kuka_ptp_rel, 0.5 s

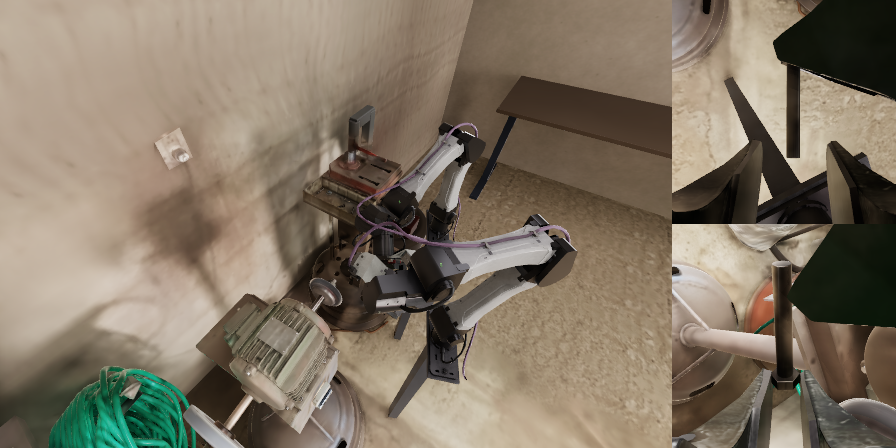R joints 50 94 61 -13 -42 -84, 210 174 1143, -18 83 -53, 55 53 64, 14. L joints 26 59 58 -75 35 38, 177 209 1183, 43 -43 -80, -35 -89 29, 33. Camera 223 581 1834, 14 -66 -73, -98 -21 0

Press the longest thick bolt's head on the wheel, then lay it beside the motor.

R: GRIP(0.0)
L: PTP_REL {A1 -3.28, A2 -1.86, A3 -6.44, A4 6.67, A5 -0.37, A6 -3.91}
L: GRIP(24.7)
